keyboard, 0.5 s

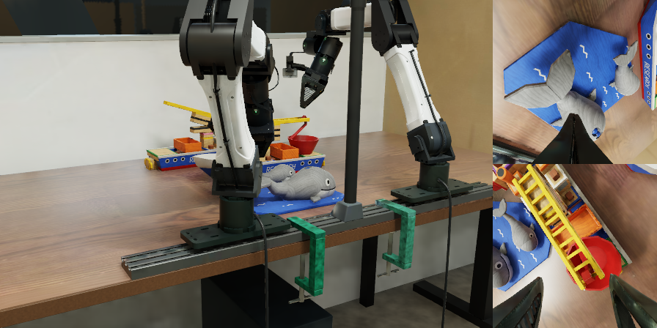R 164 185 1453, -42 90 -14, 12 21 97, 56. L 30 249 1109, 9 90 42, 3 -43 90, 0. Camera 379, 0 24 97, 100 0 0

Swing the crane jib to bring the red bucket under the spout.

R> a16 r4 s5 i6 q18 j5
